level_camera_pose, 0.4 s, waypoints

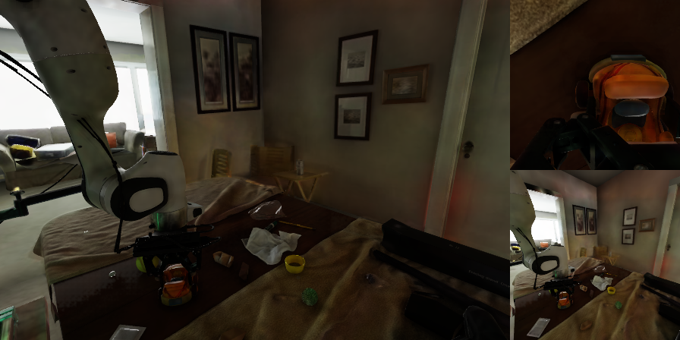R -211 447 547, 0 100 0, -98 0 -19, 65. Camera 487, 0 26 97, 100 2 0
R447612387500600500402500481065

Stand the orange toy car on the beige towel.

R447608387500600500402500481025
